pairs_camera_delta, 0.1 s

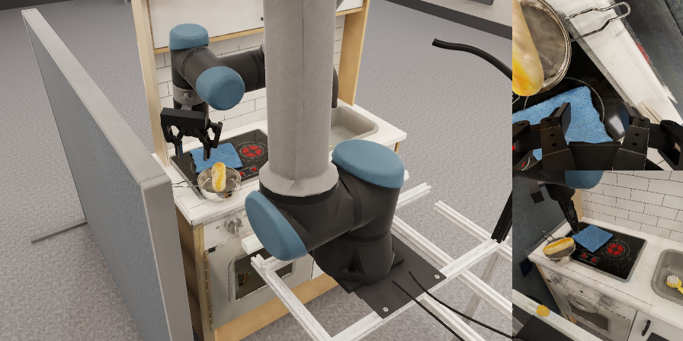R -148 -43 1022, -7 74 67, -99 -12 3, 53. Camera 692, 0 -81 -59

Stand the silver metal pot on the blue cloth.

position x=-2 y=+4 z=-31 rotation rx=-1.7 ry=+14.5 rz=+13.0 grip=+1
